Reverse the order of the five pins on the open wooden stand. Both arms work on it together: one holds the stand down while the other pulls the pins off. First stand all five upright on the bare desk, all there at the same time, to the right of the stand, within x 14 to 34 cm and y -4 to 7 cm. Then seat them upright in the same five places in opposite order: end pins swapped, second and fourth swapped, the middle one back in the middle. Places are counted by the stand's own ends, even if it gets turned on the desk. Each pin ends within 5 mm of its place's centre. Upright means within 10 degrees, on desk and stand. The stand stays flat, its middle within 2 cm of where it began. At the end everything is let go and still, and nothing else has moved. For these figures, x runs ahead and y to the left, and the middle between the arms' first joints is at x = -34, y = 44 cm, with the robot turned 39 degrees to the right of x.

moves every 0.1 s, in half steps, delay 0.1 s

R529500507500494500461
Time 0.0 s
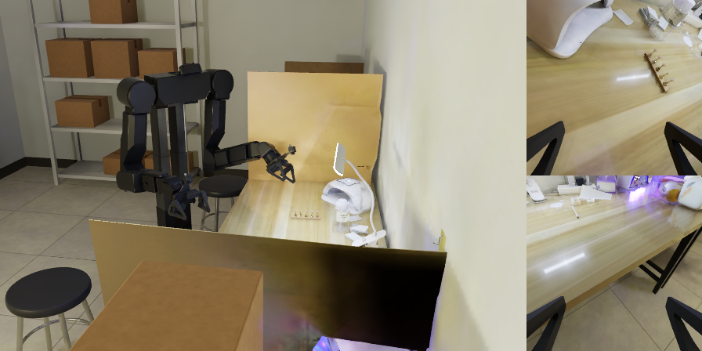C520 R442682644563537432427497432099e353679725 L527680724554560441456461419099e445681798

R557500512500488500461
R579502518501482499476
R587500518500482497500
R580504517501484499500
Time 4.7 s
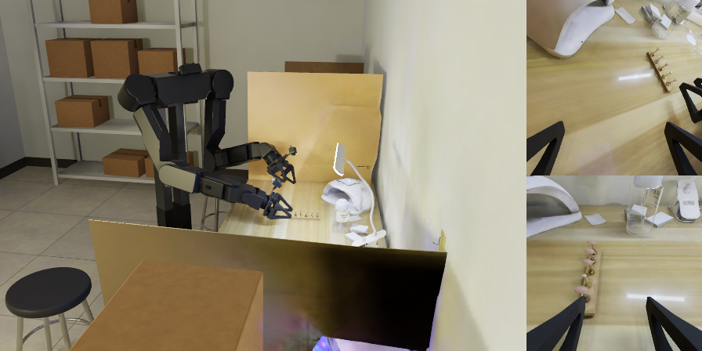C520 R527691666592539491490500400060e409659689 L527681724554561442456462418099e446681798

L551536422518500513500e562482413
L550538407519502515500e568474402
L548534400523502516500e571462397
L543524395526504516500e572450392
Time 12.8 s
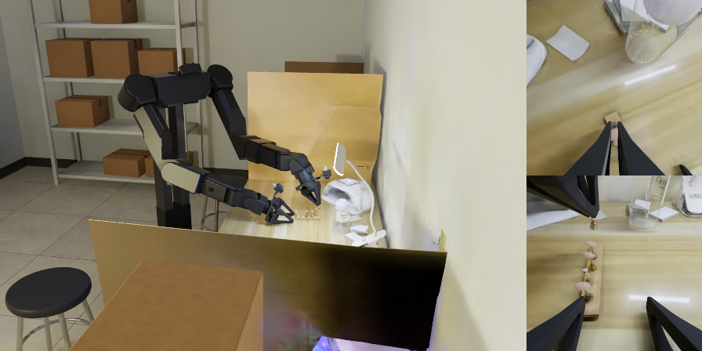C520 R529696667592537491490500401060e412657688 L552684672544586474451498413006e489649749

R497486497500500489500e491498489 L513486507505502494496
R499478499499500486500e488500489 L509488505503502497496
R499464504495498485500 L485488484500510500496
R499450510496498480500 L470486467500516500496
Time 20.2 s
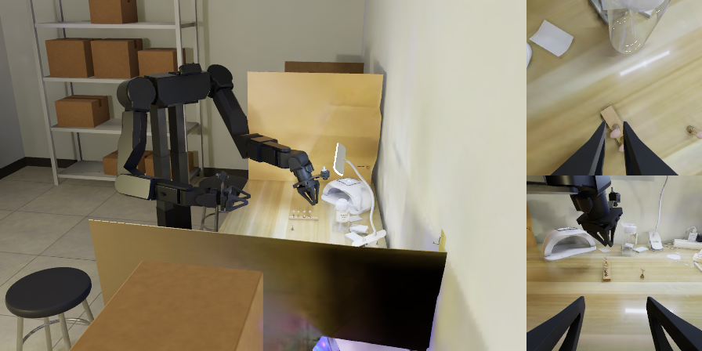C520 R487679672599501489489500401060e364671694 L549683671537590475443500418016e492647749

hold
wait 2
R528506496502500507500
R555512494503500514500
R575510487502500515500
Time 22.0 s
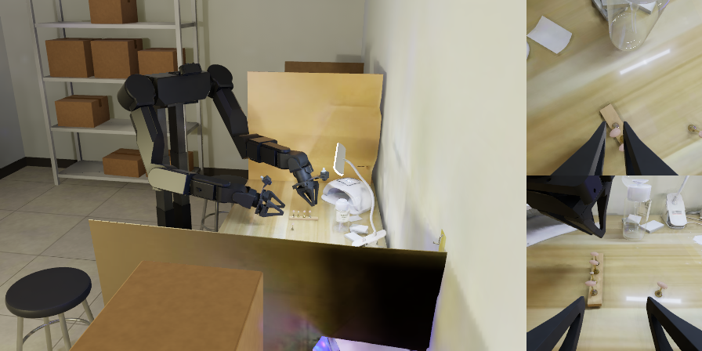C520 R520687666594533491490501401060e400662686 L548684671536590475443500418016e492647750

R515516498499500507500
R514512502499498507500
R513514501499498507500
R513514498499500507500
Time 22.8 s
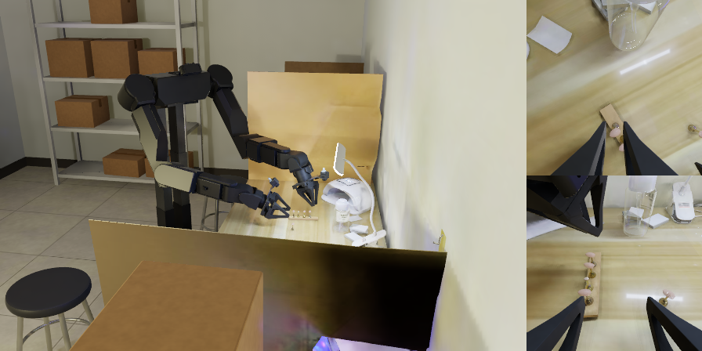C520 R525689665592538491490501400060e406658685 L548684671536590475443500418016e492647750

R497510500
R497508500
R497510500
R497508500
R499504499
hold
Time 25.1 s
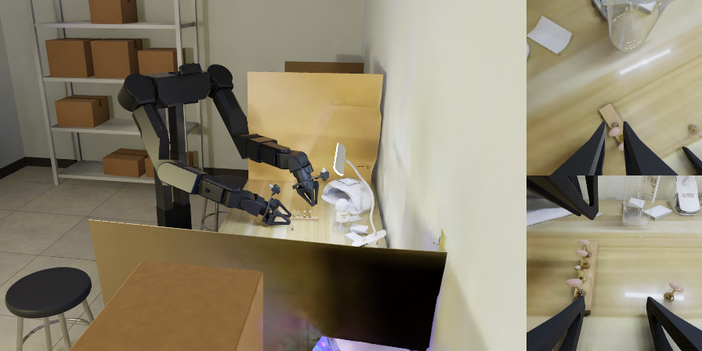C520 R526696665592538491490500400060e409656685 L548684671536590475443500418016e492647750

R495514509
R494514503
R494512503
R496510502
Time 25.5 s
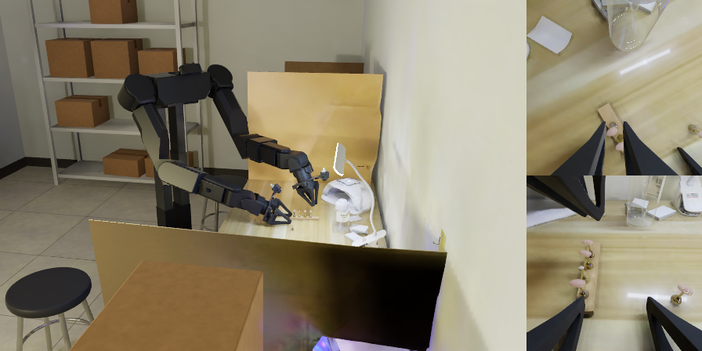C520 R527696666592538492491500400060e410655684 L548684671536590475443500418016e492647750

R496508502
R496510502
R496508502 L496520504e496506504
R496508502 L489554515e488522513
R496508502 L482572522e485528519
R496508502 L481562523506500505500e489522515
R496508502 L492528512
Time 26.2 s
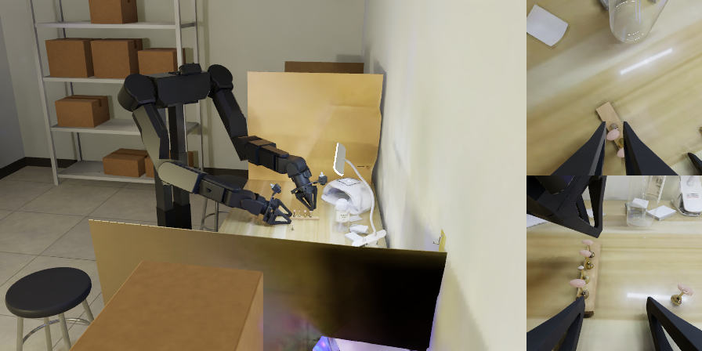C520 R527696666592538492491500400060e410655684 L547690673537589474443500418016e490650751

R496508502 L501504501
R496508502
R496508502
R496508502
R497508500
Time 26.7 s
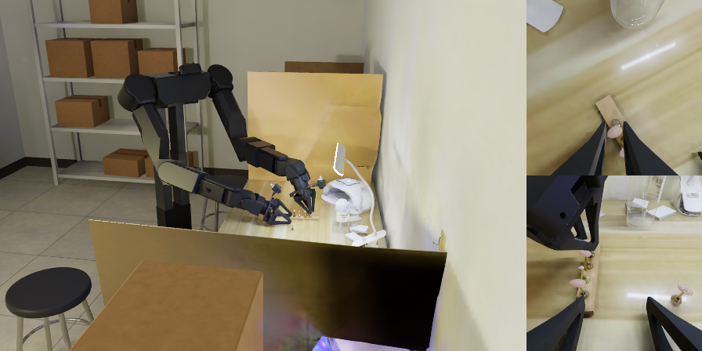C520 R527696666592538492491500400060e410655684 L546692673536590475443500418016e489651752

R496508502 L501504501
R496508502 L501504501
R496508502
R496508502
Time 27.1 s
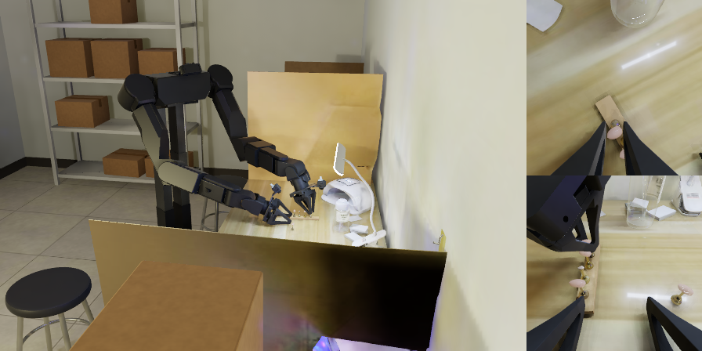C520 R527696666592538492491500400060e410655684 L546693673536590476443500418016e489651752

R496508502
R496508502
R496508502
R496508502
R496508502 L500500500500500500484
R496508502 L500500500500498500484
R496508502 L500500500500498500495
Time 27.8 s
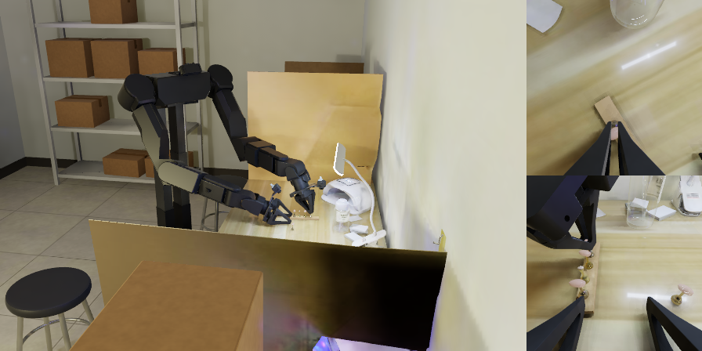C520 R527696666592538492491500400060e410655684 L546693673536590476443501418006e489651752

R496508502 L500500500499500501495
R496508502 L501498501500500500495
R497508500 L500484503495498493495
R497508500 L497468500491500489495
R497510497 L499460499490500488495
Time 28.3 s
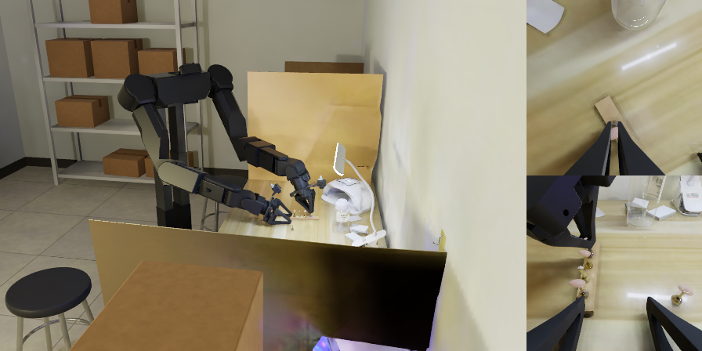C520 R527696666592538492491500400060e410655684 L546691673537589475443500418006e489651752

R496510496 L500464500493500490495
R497510494 L504460498494500492495
R496510496 L508458497495500493495e519494509
R500510503 L511462497495498493495e524490509
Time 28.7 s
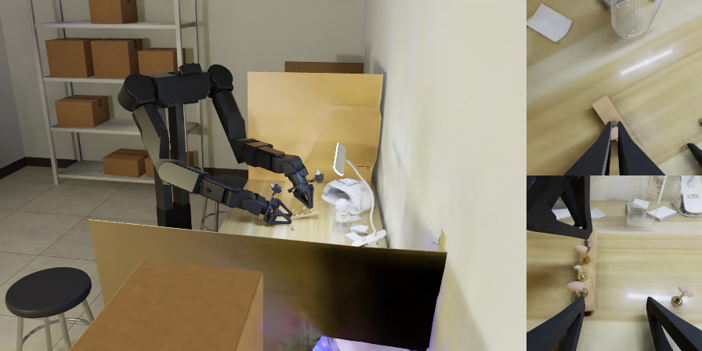C520 R527696666592538492491500400060e410655684 L545687673541587472443500418006e488654754

R503508508 L517466502498500493495
R506496500501502496500 L514474502
R510472490498502487500 L510476498
R505472494499502486500 L504482498
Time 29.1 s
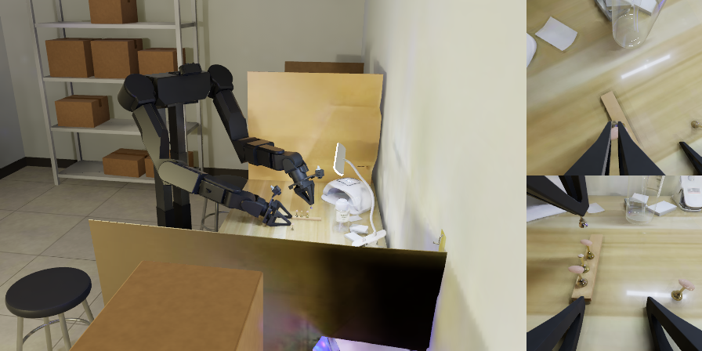C520 R527698665592539491491500400060e410655684 L546683673543586472444501417006e490652755

R503470500501500482500 L503486500
R497460503501500479500e479508494 L503484500
R489456503499500480500 L503484500e517494508
R466444504495500476500 L501484496499502499495e517492508
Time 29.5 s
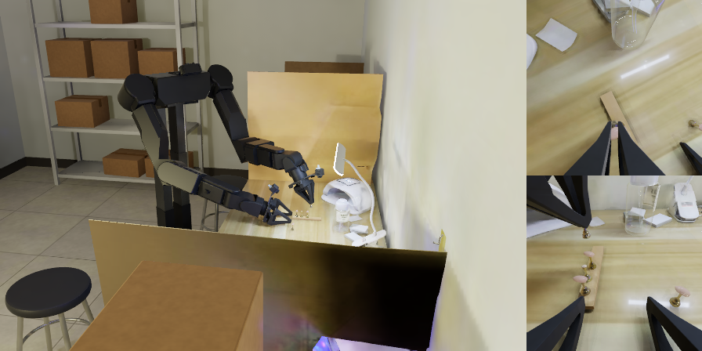C520 R527694666595530491490501400060e408656684 L546683673542586471444500417006e491652755

R451434509497500470500 L501484496501504496495
R465450511499498477500 L500486494
R461458504498500482500 L475490477499510499495
R452448502498502479500 L453492459499518501495
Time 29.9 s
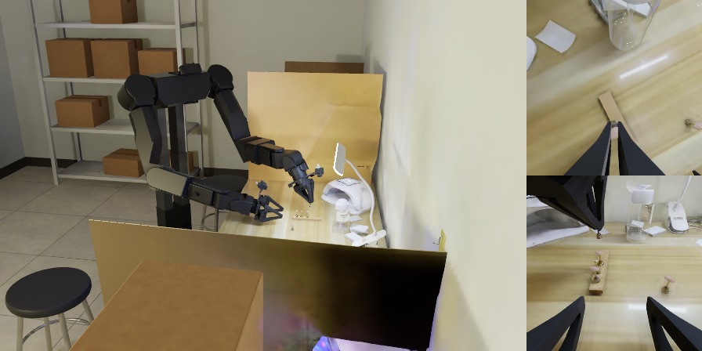C520 R519691668597521492491500400060e398661684 L546681672542586471443500418006e493651755

R456454500499502480500 L458492463499514501495e500492489
R455474499501502487500 L452496458499516501495e499488486
R462466500501502487500 L453498457503520500495
R455458499499502486500 L443506453503522503495
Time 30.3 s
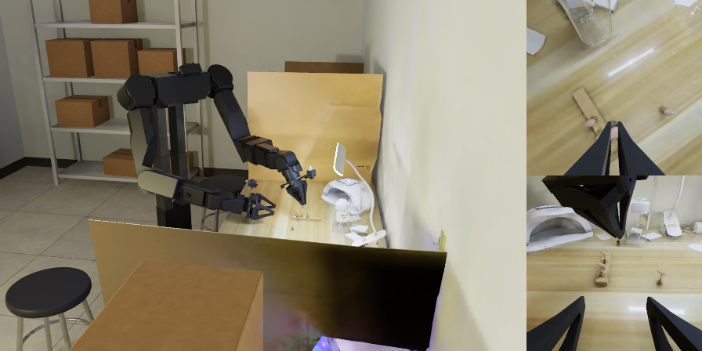C520 R510687670599514492492500400060e388665685 L537681665538586467434500425006e492650752

R465468497500502489500 L453508462502516504495
R462470497500502489500 L451518465502516504495
R457466499500502489500 L453526462503518503495
R446468499500504489500 L443532458506522505495e498476473
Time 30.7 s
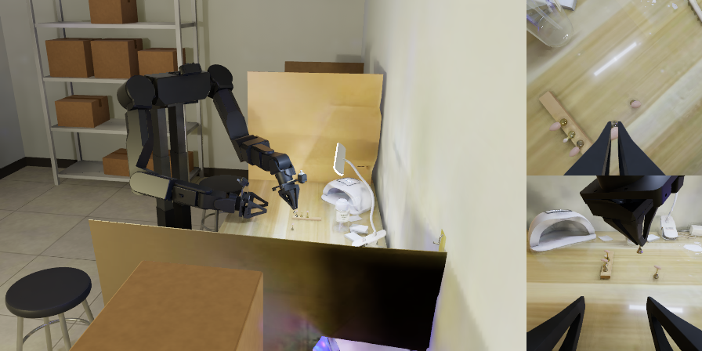C520 R503686671599511492492500400060e380667686 L529683657532587463425500434006e490648749

R464472494500504492500 L455522469504516504495e502478480
R456472500500502492500 L478530482506514497495
R443464502500502489500 L478548482506518500495
R448470498500502492500 L481544494507510504495
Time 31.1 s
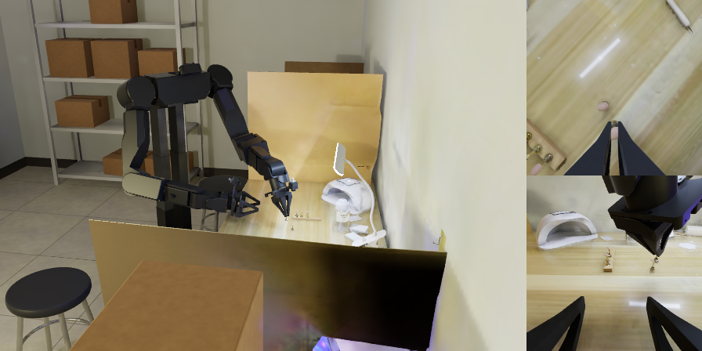C520 R495686673599510492492500400060e372668687 L522687651527588460417500444006e490645745

R462466494500502492500 L490536502507506504495
R477440495498502485500 L503530503501508501495
R487438493497502483500 L507524507
R491458489497502489500 L503516508e511490500
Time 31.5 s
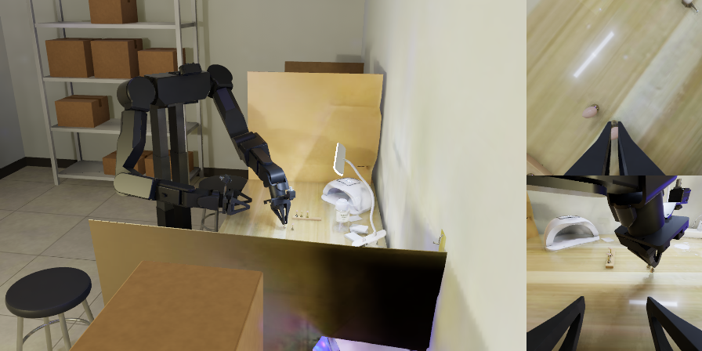C520 R488683674599507492492500400060e365668688 L520694650523589461414500449006e490643744

R498470487498502493500 L503510506e513490501
R498470487498502493500 L512506508505500494495
R498468487498504493500 L509508508
R498468487498504493500 L505508507
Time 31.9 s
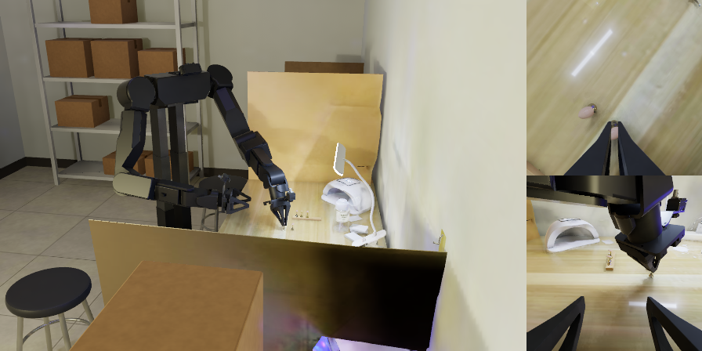C520 R488682673599507492492500400060e364668688 L520695650522589461414499449006e491641744

R497468489500502492500 L500506506
R498480493 L499506504
R497490494 L500506503500500500518
R500492497 L499506504501500501518
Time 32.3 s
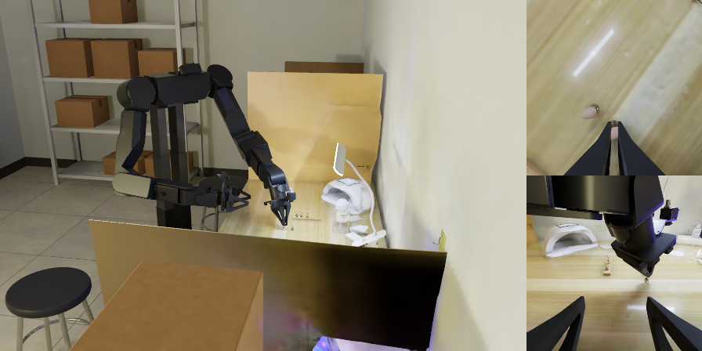C520 R487679672599504491491500400060e363668688 L520695650523589461414500449007e491641743

R499496499 L499508504501500501515
L499506504
L499506504
hold
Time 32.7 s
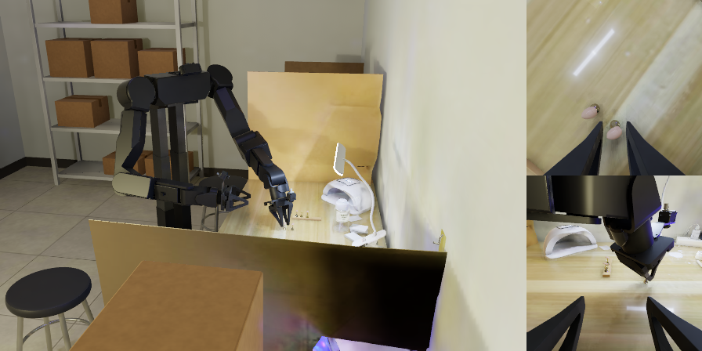C520 R487679672600503491491500400060e363668688 L520695650523589461414500449022e492641744

hold
L502488513
L504476525503498500500
L503460514497500497494e518508525
L494452495494502497494e517496511
L491450486496504496500
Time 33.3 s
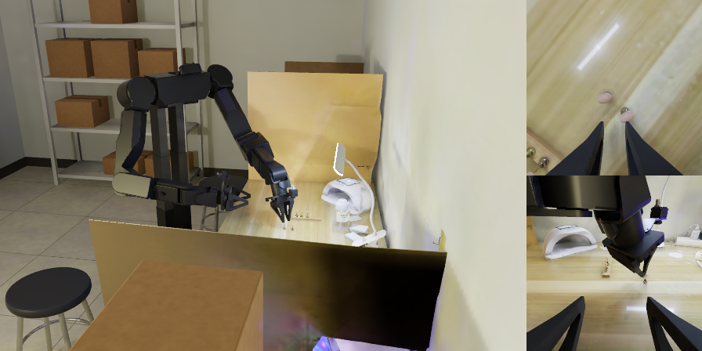C520 R487678672600503491491500400060e363668688 L521692654522591464415500447019e494643747

L491454486494504497500
L495458487
L498464490
L501468493
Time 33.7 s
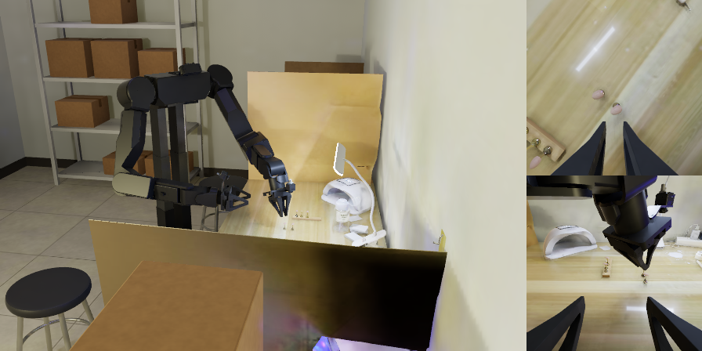C520 R487678672600503491491500400060e363668688 L519687653521590463414499449017e495643748

L501468493
L502468491
L501468490e515484498
L501472493e515482498
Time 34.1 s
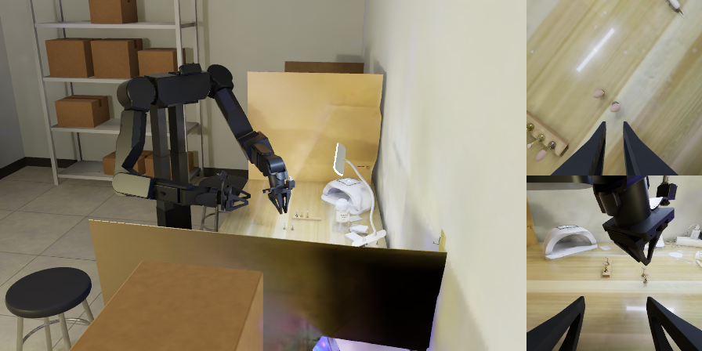C520 R487679672600503491491500400060e363668688 L519684653521590463414499449017e495643748

L505478494497502494500
L503484494
L498488493
L498488493
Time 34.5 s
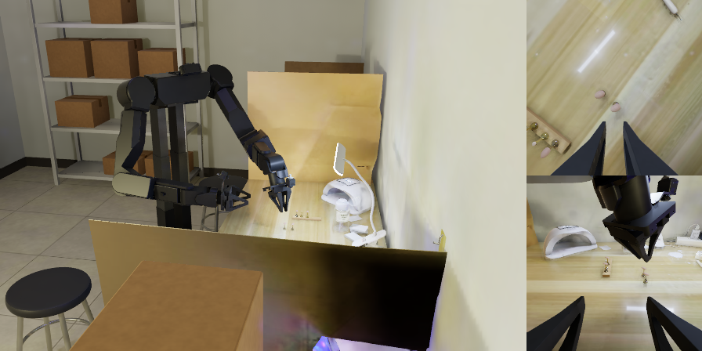C520 R487679672600503491491500400060e363668688 L519682653522590463414500449017e497641748

L498488493
L500488494
L498490496
L500494497
hold
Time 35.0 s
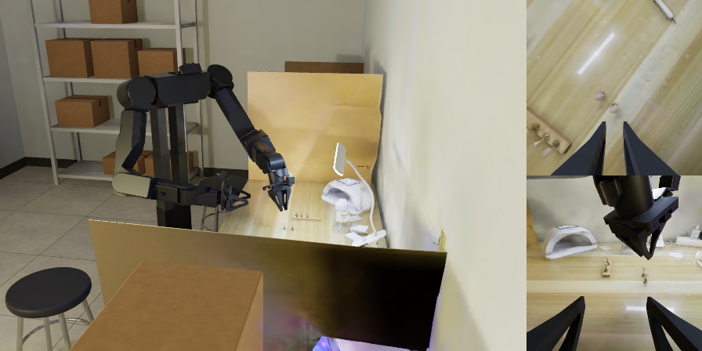C520 R487679672600503491491500400060e363668688 L519681653523590462414500449017e497641748

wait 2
L507498501e500500500
L523494505499500499500e499506504
L546488512496496502500e495516509
L562492524494492503500e489524515
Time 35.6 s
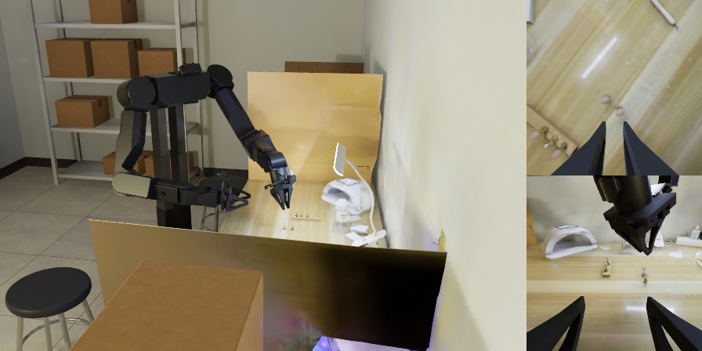C520 R487679672600503491491500400060e363668688 L523678653525588460414502450017e497641748

L568508538496490507500e485532519
L563530553500490508500e480538519
L555548562505488513500e475540518
L543556562506490514500e477534516
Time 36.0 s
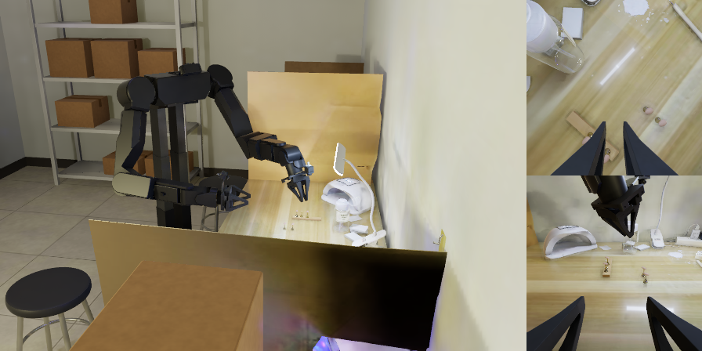C520 R487679672600503491491500400060e363668688 L540675660530587460416504445017e496645751

L528554553506494514500e478528512
L508546535503496511500e482520508
L492536514502498510500e487514505
L483528503502500507500
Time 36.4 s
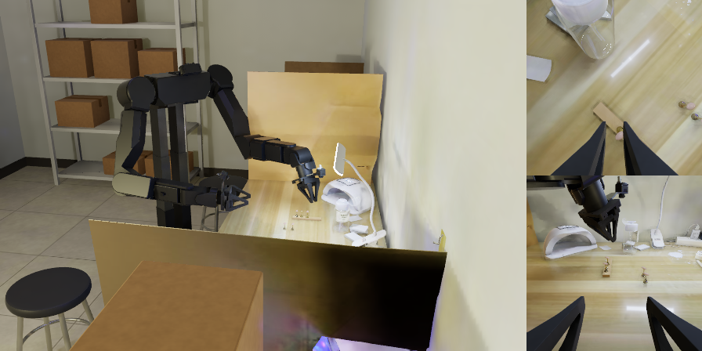C520 R487679672600503491491500400060e363668688 L547680669528589463419502442017e493649753

L485522502503500506500
L486522503
L489522503
L489522503
L489520503
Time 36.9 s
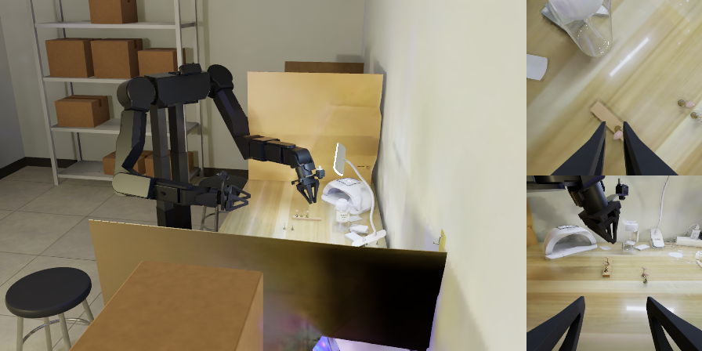C520 R487679672600503491491500400060e363668688 L546681669527589463419501442017e493650753

L492514503
L496506502
hold
hold
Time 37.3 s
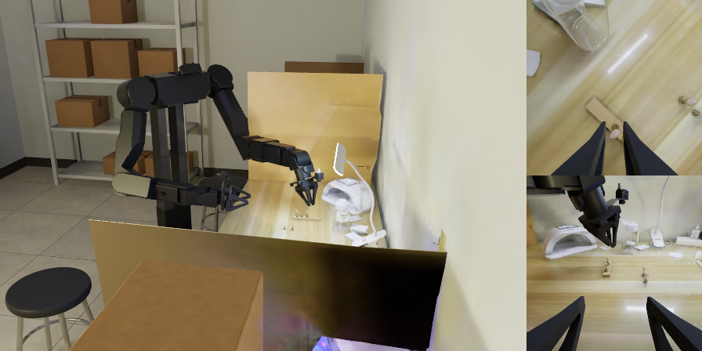C520 R487679672600503491491500400060e364668688 L545683669526590464419500442017e492650753

hold
R531506496499500507500
R561512493501502514500
R556500495500500508500
R569490499499498507500
R572512496499498516500
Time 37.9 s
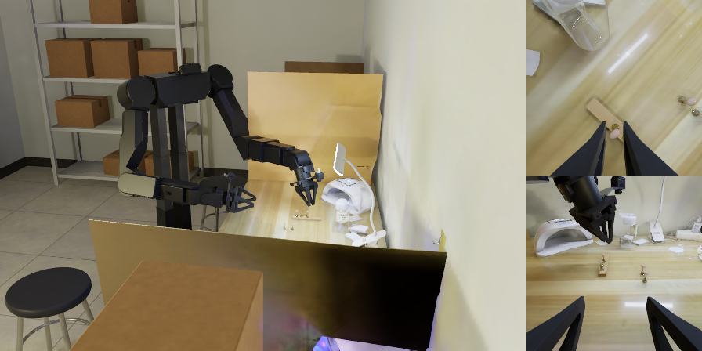C520 R493680670599510489489501401060e370668687 L545683669526590464419500442017e492650753

R578514496501500514500
R583508498499500513500
R583516498501498517500
R578518496501498517500
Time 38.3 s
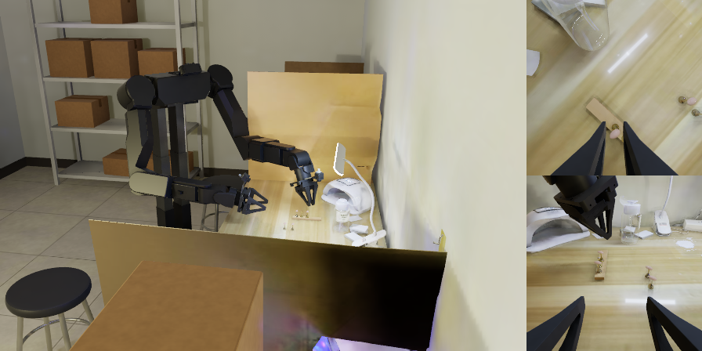C520 R505684668597521489488501401060e382666686 L545683669526590464419500442017e492650753

R573512494498500514500
R564516496498500514500
R558516499499498513500
R550510499499498510500
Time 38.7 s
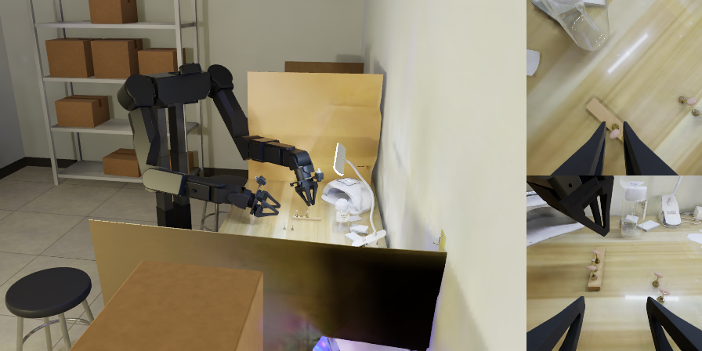C520 R517688667595530488488501401060e395662684 L545683669526590464419500442016e492650753

R537504499499500507500
R533502503499498507500
R531502504497498506500
R534496501497498506500
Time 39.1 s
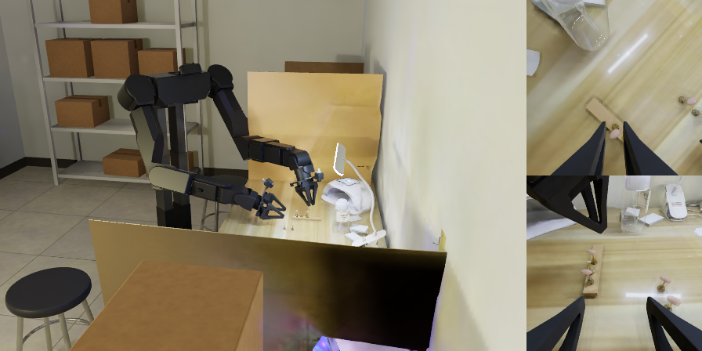C520 R521691666593535488487502401060e401660684 L545683669526590464419500442016e492650753

R533494503497498506500
R533492503
R531494504
R528496505496496504500
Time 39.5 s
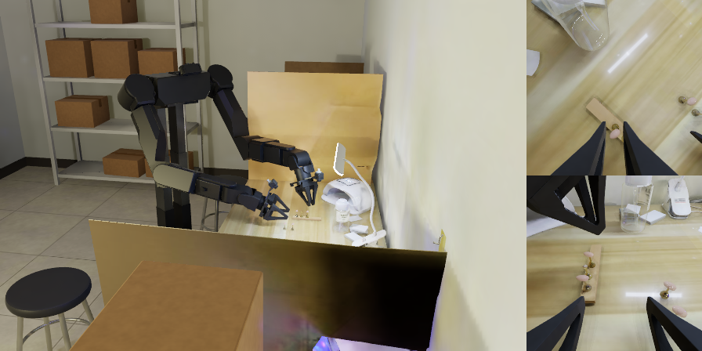C520 R524691666592538488486502401060e405658684 L545683669526590464419500442016e492650753

R521494503496498504500
R519488504
R516488506
R516488506
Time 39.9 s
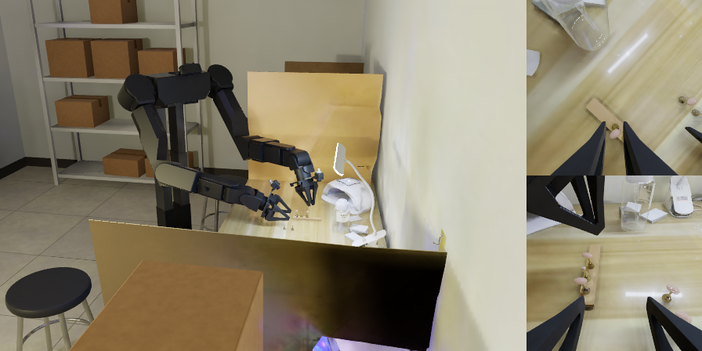C520 R526692665591539488486501401060e407656684 L545683669526590464419500442016e492650753

R516488506
R516488506
R514490505
R507494501
hold
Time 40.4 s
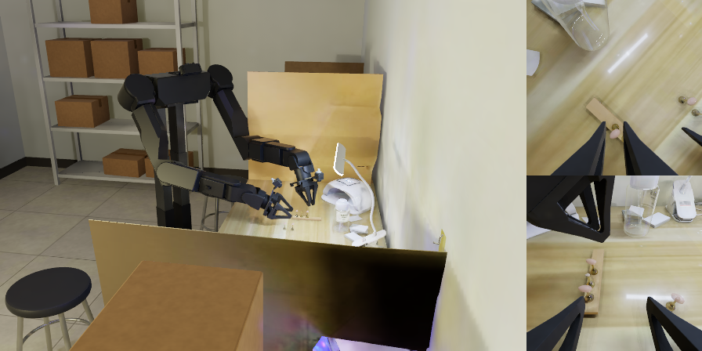C520 R528691666592539489487500401060e409656684 L545683669526590464419500442016e492650753

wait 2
R500512500
R500522497
R503522500
R507514501
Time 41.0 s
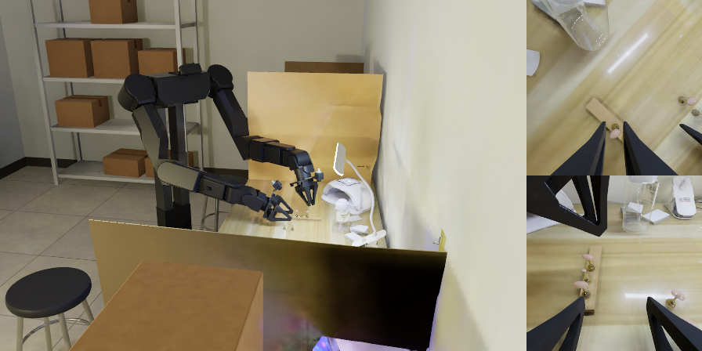C520 R527693665591539488487500401060e409655684 L545683669526590464419500442016e492650753

R511502502
R511500502
R509502502
R506506503
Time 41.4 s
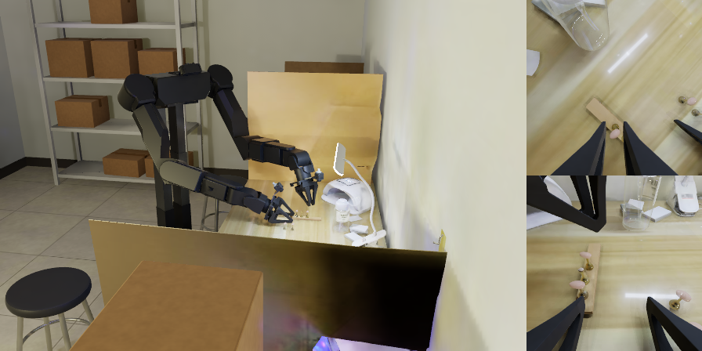C520 R529695665591539488487500401060e412654684 L545683669526590464419500442016e492650753

R503510506501498501500e508490494
R500512506e505492494
R497514503
R493514499
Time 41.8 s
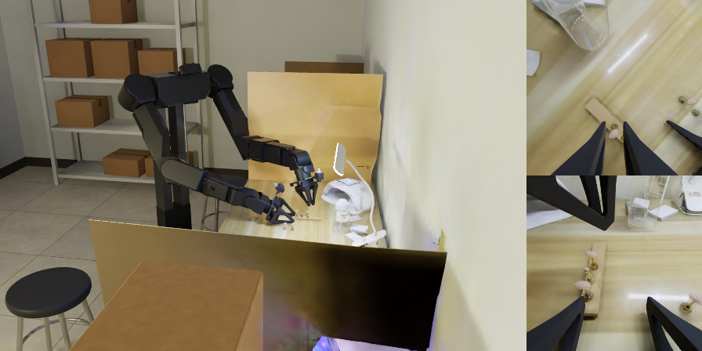C520 R530696667592539489488500401060e413653684 L545683669526590464419500442016e492650753

R491514498
R491514498
R491514498
R493514499
R493514499
R493514499
R493512499
R496508499
R497508500
R497508500
R496508499
R496508499 L497520506e495510506
R497508500 L489554517e485526519
R497508500 L483572528e480532525
